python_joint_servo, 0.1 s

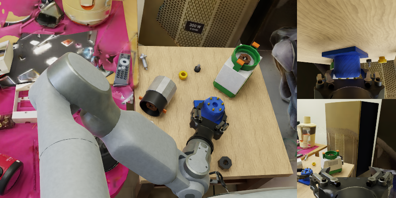R joints -94 69 103 116 26 -29 -76, 304 -467 261, 90 35 -27, 37 -93 2, 97. L joints 168 80 -79 -103 102 30 71, 458 -146 47, 82 -47 -33, 50 86 1, 65. Camera 3 205 869, 50 -16 -85, -9 -99 14
right.servo_j([-1.638, 1.212, 1.793, 2.026, 0.460, -0.503, -1.319])
right.gripper.move(0.097)
left.servo_j([2.925, 1.400, -1.375, -1.793, 1.775, 0.522, 1.243])
left.gripper.move(0.065)

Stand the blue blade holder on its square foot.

left.servo_j([2.958, 1.387, -1.405, -1.774, 1.799, 0.500, 1.230])
left.gripper.move(0.024)
